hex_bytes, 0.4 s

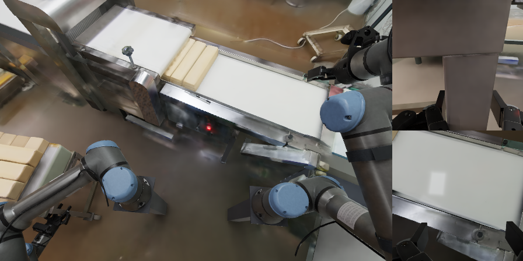R 440 493 451, 4 87 49, 100 1 -10, 88. L -791 1285 120, 22 27 94, 97 0 -22, 53. Camera 920, 2 89 46, 100 -2 0

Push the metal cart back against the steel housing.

80080080080080080000082386F8727EC816807663
